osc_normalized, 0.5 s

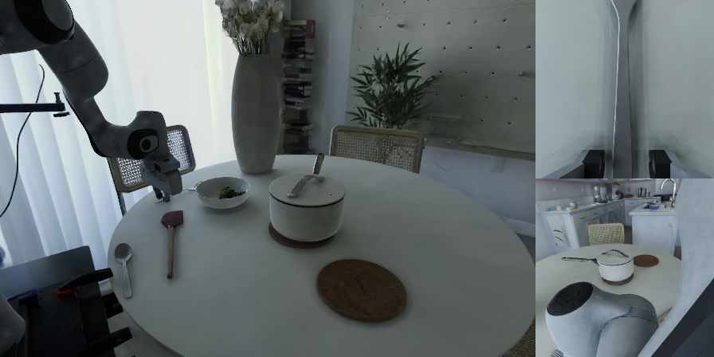R 442 412 14, 0 -2 -100, 24 -97 2, 31. Camera 189 -600 484, 51 77 -38, 83 -56 -1

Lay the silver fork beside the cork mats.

[0.001, 0.004, -0.020, -0.004, 0.003, -0.003, 0.13]
